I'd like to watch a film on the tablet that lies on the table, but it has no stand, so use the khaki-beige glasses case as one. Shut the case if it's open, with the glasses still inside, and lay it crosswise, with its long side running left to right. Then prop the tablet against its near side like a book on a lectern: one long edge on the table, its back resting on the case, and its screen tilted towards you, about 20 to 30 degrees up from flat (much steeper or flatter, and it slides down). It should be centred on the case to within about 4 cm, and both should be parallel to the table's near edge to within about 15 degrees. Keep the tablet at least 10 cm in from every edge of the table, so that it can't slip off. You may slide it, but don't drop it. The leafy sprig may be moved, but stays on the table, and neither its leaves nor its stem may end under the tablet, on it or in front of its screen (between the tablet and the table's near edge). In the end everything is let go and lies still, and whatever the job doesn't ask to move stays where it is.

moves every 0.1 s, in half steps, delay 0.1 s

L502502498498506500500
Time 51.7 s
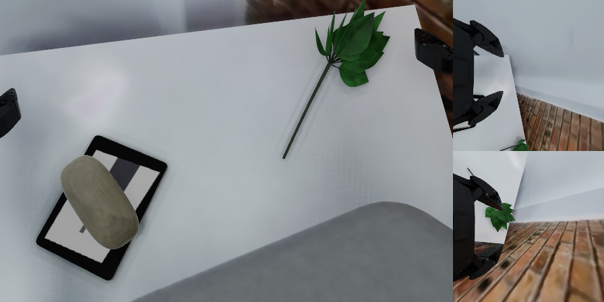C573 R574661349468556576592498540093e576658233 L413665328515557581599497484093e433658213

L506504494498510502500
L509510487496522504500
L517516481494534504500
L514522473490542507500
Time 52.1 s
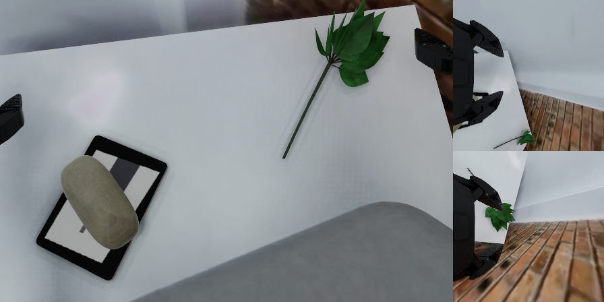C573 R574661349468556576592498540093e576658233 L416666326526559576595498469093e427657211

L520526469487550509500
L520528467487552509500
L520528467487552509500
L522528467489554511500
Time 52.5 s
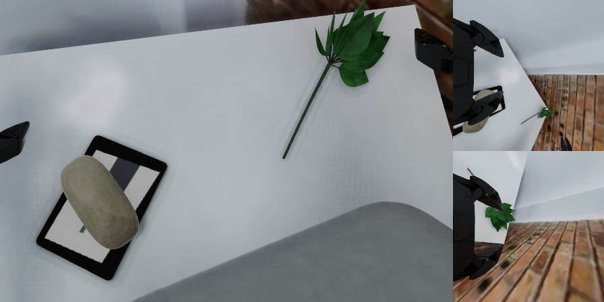C573 R574661349468556576592498540093e576658233 L422671319549566557577499436093e414651209

L522528469489554511500
L524526469491554511500e435452512
L524524471493554512500e437448518
L520526469493554514500
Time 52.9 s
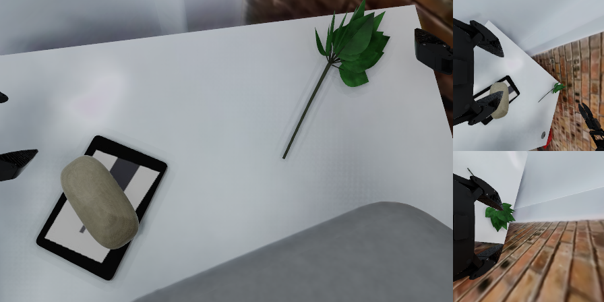C573 R574661349468556576592498540093e576658233 L428676312562574527540500409093e402642212

L522526469493554514500
L526526470497554514500
L526524472499554514500e462452538
L526524470499556514500e463450540
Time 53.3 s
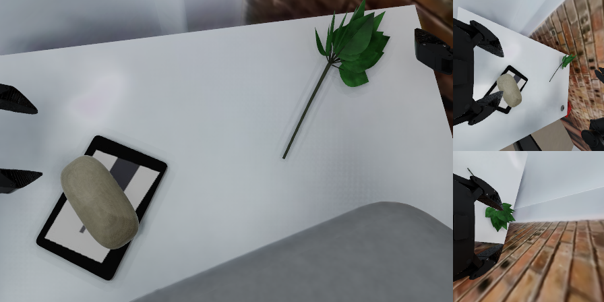C573 R574661349468556576592498540093e576658233 L434680306561579505507501400093e396636218

L518526469499556516500
L526526470501556514500
L528524474505554512500e498482540
L530522472505554510500e496478540
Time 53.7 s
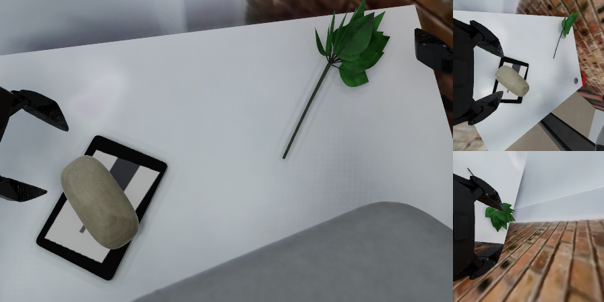C573 R574661349468556576592498540093e576658233 L440686299548586481462501408093e394631226

L524524469505556512500
L524524471507556512500
L530524474509554511500e508490537
L525520478507546508500e502484532
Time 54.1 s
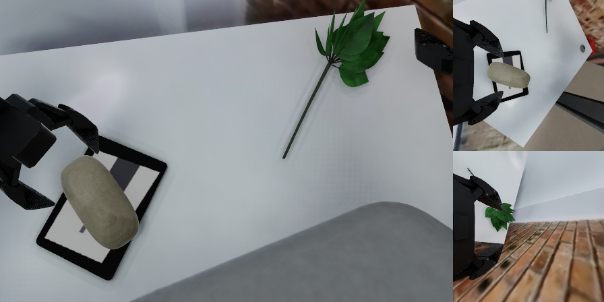C573 R574661349468556576592498540093e576658233 L445690293532590471429502429093e395629233

L517516479505540510500
L511510487504528506500
L513506491502518502500
L504502498500508502500e491480513
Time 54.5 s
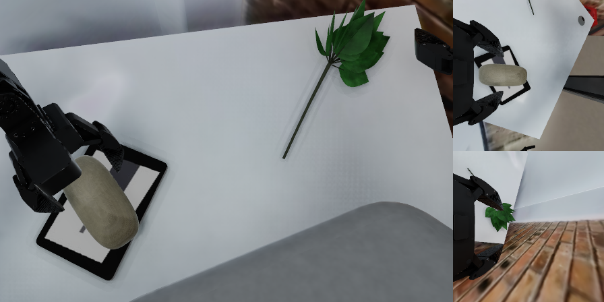C573 R574661349468556576592498540093e576658233 L447692291523592468418500442093e395628236

Le489478509
L492500502
hold
hold
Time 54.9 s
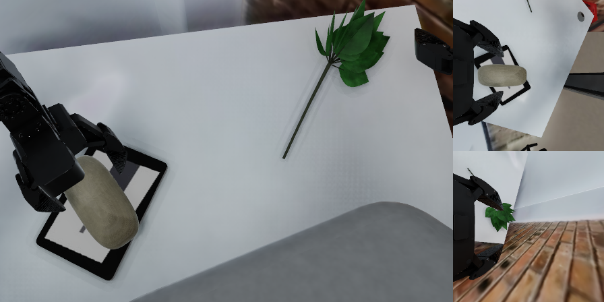C573 R574661349468556576592498540093e576658233 L447693291522592468418500443093e395626238

hold
hold
hold
hold
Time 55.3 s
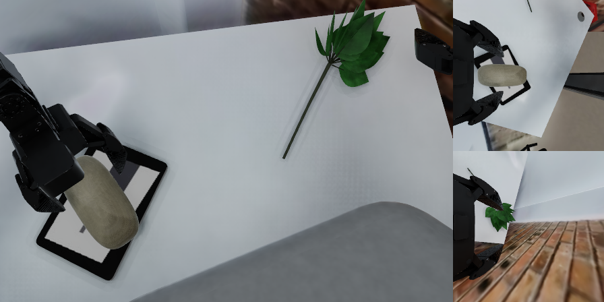C573 R574661349468556576592498540093e576658233 L447693291522592467418500443093e394626238

hold
L498508496
L495518492
L495538488
L497554486e494490502
L503558486e496490506
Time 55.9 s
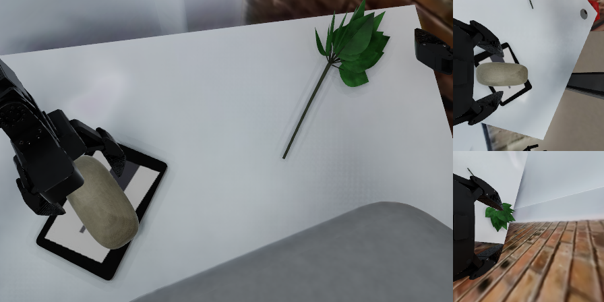C573 R574661349468556576592498540093e576658233 L447699289523592468418501443093e394626237

L497556488
L500544492
L504534492
L504518494
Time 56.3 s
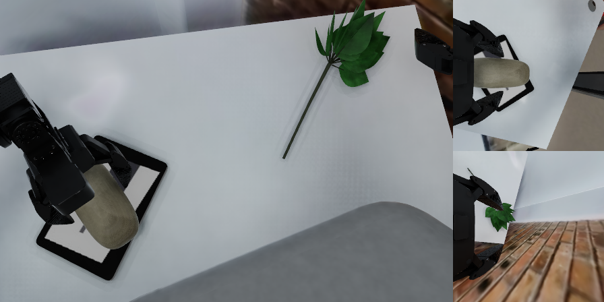C573 R574661349468556576592498540093e576658233 L446708288522592468418500443093e395626238

L502506496e498496502
L502502498500500500476e496494502
L500500500502500500476
L500500500500500500480
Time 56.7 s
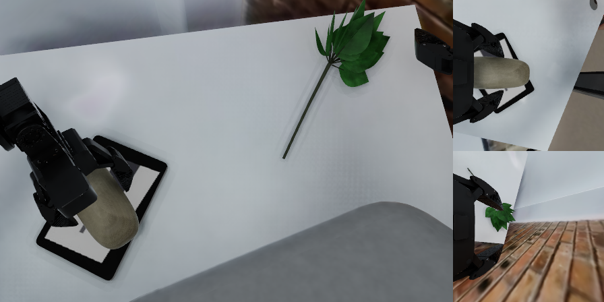C573 R574661349468556576592498540093e576658233 L447709288522592468418500443080e395626239

L498500498500500500490
L502500500500500500490
L502500500500500500490
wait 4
L500488500
L500476500
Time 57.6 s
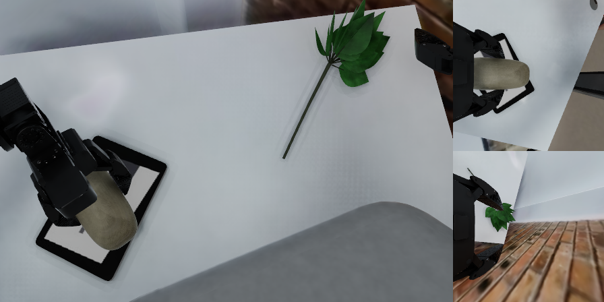C573 R574661349468556576592498540093e576658233 L447708287522592467418500443080e394625238

L505462510502494500490
L511454523502488500490
L529466546502474500490
L542484565502460500490e509496523
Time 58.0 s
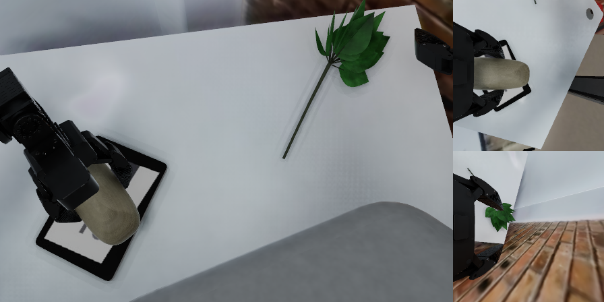C573 R574661349468556576592498540093e576658233 L449702292525592470424499435080e394625239

L557492576502454498490e518502529
L557494580500452500490
L563494582500450498490
L563492584502448498490
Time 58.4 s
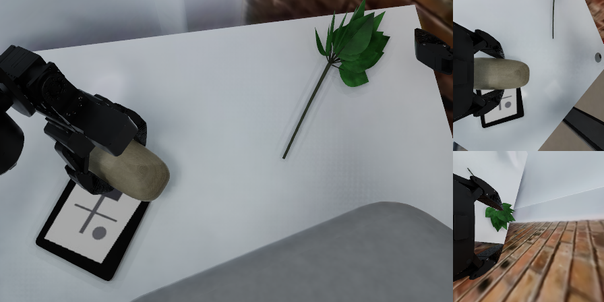C573 R574661349468556576592498540093e576658233 L461701307534592481452499412080e400627245

L561492584502448500490
L565490582502450498490
L563492582502450498490
L557494580502450498490
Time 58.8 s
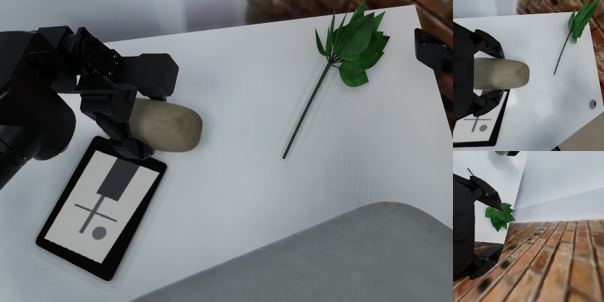C573 R574661349468556576592498540093e576658233 L474701326538592497494500400080e411632252

L548498565500462498490
L539504548500472498490
L520516531502482500490
L511524517500492500490
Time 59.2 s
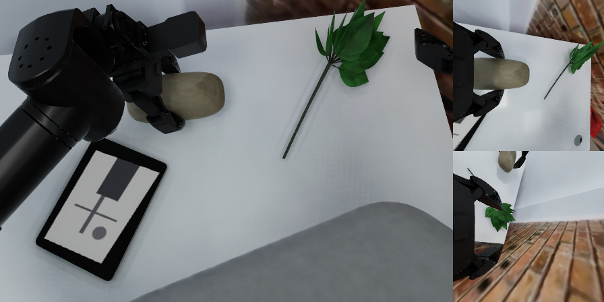C573 R574661349468556576592498540093e576658233 L481703335539592505512500401080e420634256

L502532506
L500534502
L500530498
L498526498
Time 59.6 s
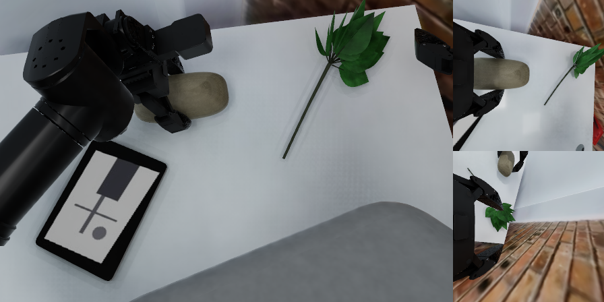C573 R574661349468556576592498540093e576658233 L481709335538592505513500401080e422636257

L500514500
L500506500
hold
hold
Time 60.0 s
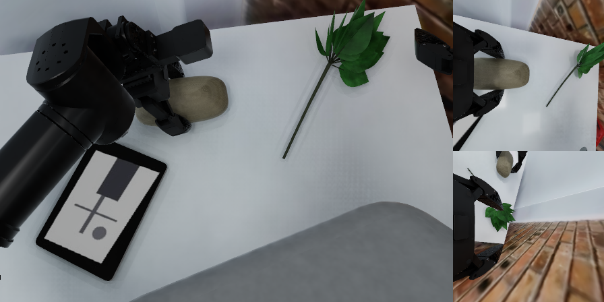C573 R574661349468556576592498540093e576658233 L481711335538592505513500401080e423636256

hold
L500500500500500498514
L500500500500500500514
L498500500500500500512
L498500500500500500506
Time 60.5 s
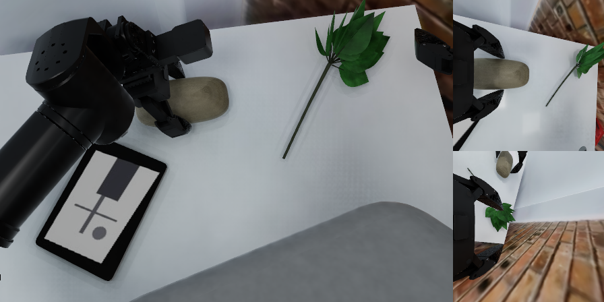C573 R574661349468556576592498540093e576658233 L481711335539592505513500401092e423636256

hold
hold
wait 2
L498488500
L496476498
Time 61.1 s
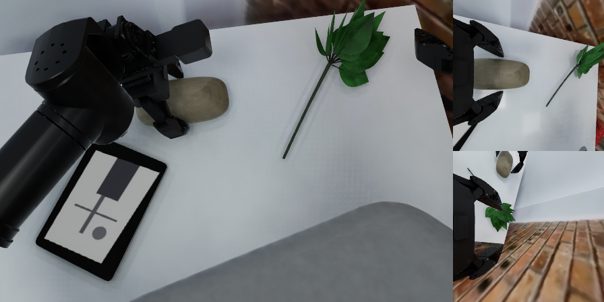C573 R574661349468556576592498540093e576658233 L481710335539592504512500401093e422636256

L492448502
L490426503
L482430503504500500460
L472444498504500500460
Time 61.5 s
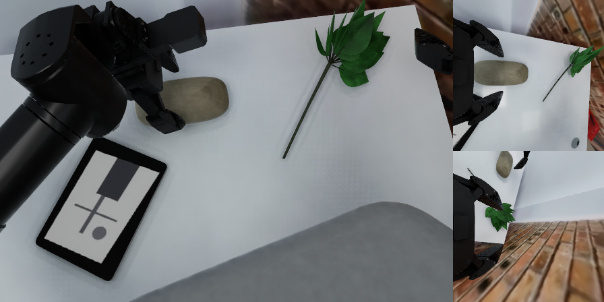C573 R574661349468556576592498540093e576658233 L479698334539592505512500401088e418633256

L447478485500498498460
L427502479500498498460
L398524466500498498460
L386528457500500496460
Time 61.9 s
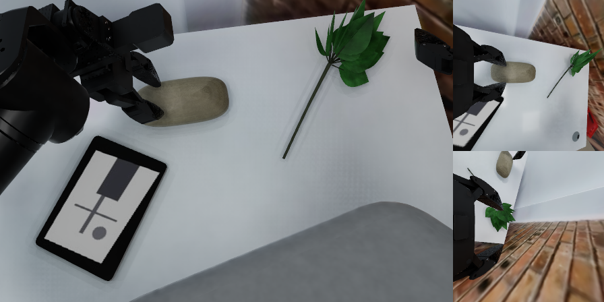C573 R574661349468556576592498540093e576658233 L466697330541591505512500401032e408631249

L376530456500498498469
L378528456500498498484
L394524461
L406524468e469492450
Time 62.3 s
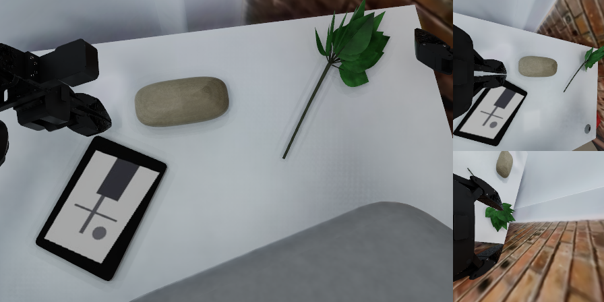C573 R574661349468556576592498540093e576658233 L441702321543590505512500401000e396629236

L439516478500498498500e484500467
L459512483
L480506493
L492504498
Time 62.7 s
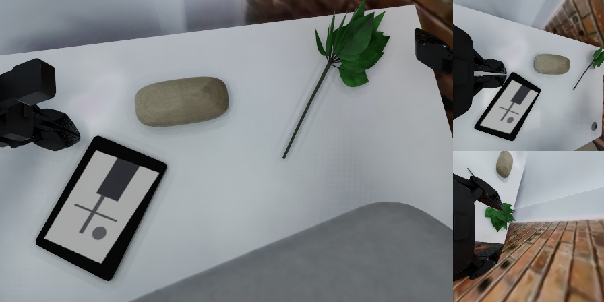C573 R574661349468556576592498540093e576658233 L433704318543590506513500401000e393628231

hold
hold
L502506500
L504510500
L506518498
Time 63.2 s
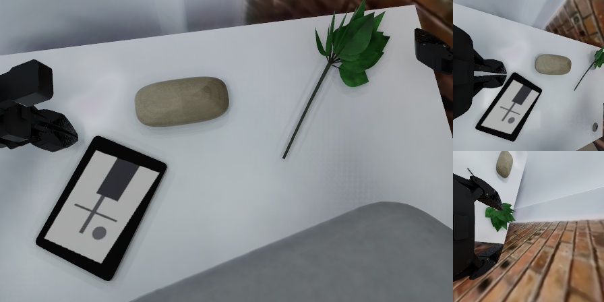C573 R574661349468556576592498540093e576658233 L434705318544590506513500401000e393629231

L506522496
L504520494
L504516496
L502514498
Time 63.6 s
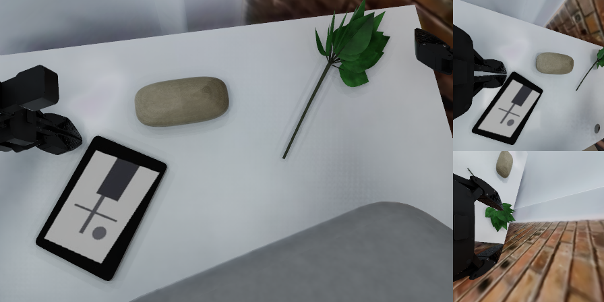C573 R574661349468556576592498540093e576658233 L434708318544590506513500401000e394630231

L502512498
L500510498
L502510500
L502512500
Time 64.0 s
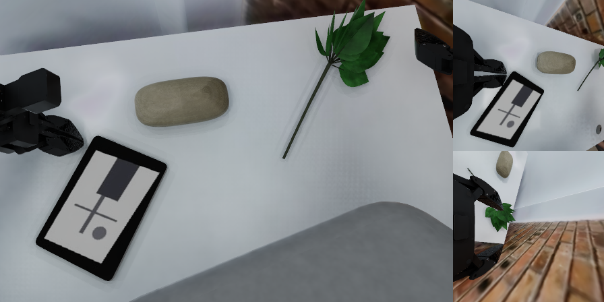C573 R574661349468556576592498540093e576658233 L434710318544590506513500401000e395630231

L502510500
L500506500
hold
hold
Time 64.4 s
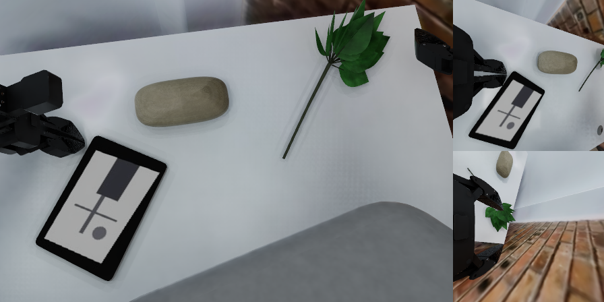C573 R574661349468556576592498540093e576658233 L434711318544590506513500401000e395631231

hold
L502506500
L500508500
L500510498
L500500500
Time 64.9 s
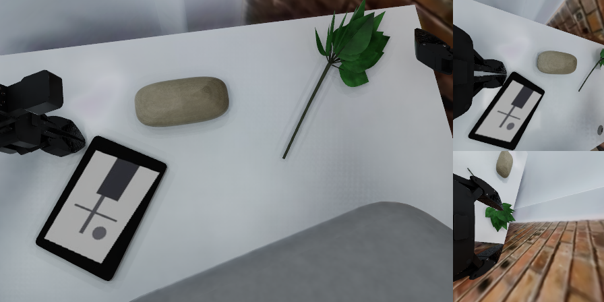C573 R574661349468556576592498540093e576658233 L435711318544590506512501401000e395631231

hold
L500498500
hold
hold
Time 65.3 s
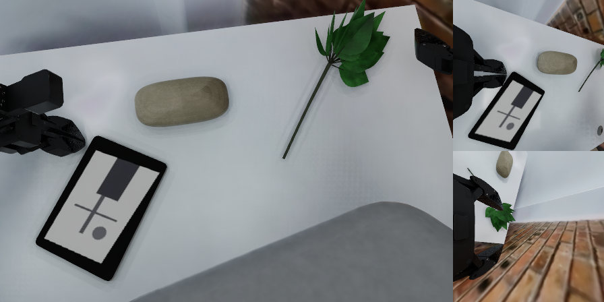C573 R574661349468556576592498540093e576658233 L435711318544590506513500401000e395631231

L502494496
L504488494
L525490490
L545496487
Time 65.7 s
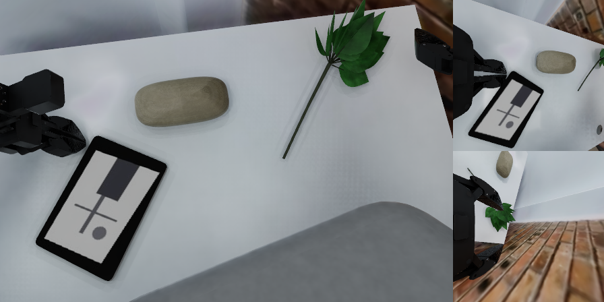C573 R574661349468556576592498540093e576658233 L436710317543590506513500401000e395631231

L567500480
L580502475
L584504467
L582504463
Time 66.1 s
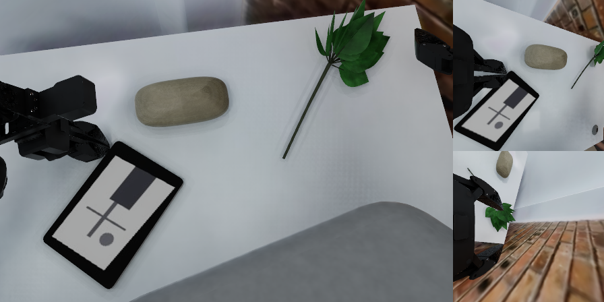C573 R574661349468556576592498540093e576658233 L450709314543590507514501401000e397633230

L577504457
L575502453
L571502448
L567502448
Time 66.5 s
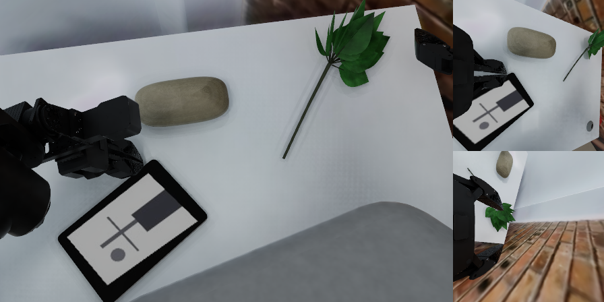C573 R574661349468556576592498540093e576658233 L464709306543590507514501401000e399637228

L549502457
L534500468
L515500485
L508500495
